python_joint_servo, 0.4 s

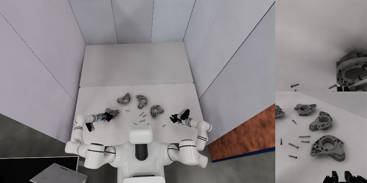R joints -4 110 -62 -98 -116 -88 119, 321 -272 144, 48 47 -74, 67 -74 -4, 20. L joints -14 -93 91 59 92 66 85, 368 241 80, 33 -59 -73, 87 50 -1, 8. Camera -110 17 1386, 48 -1 -88, -3 -100 -1
right.servo_j([-0.065, 1.914, -1.085, -1.712, -2.028, -1.538, 2.084])
right.gripper.move(0.020)
left.servo_j([-0.239, -1.630, 1.590, 1.033, 1.612, 1.153, 1.477])
left.gripper.move(0.008)

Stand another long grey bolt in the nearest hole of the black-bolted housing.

left.servo_j([-0.242, -1.638, 1.590, 1.017, 1.612, 1.146, 1.492])
left.gripper.move(0.000)
